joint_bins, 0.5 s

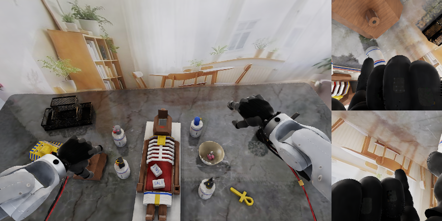R joints -77 -36 61 -91 -60 -5 -6, 547 -270 168, 32 40 -86, -93 -5 -37, 41, tips -22 -125 218, -7 -168 203, -6 -114 116, 1 -118 100, 4 -112 83. L joints 64 -16 -24 -113 52 18 -3, 404 244 95, -2 -17 -99, 99 -14 0, 62, tips -38 127 202, -27 205 195, -14 134 98, -5 130 90, 3 129 80. Camera 98 -12 714, 66 -1 -75, -1 -100 0

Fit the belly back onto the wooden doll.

128 128 128 128 128 128 128 115 128 128 128 128 128 128 128 128 128 128 128 128 128 128 128 132 131 127 134 120 132 135 177 128 128 128 128 128 128 128 128 128 128 128 128 128 128 128
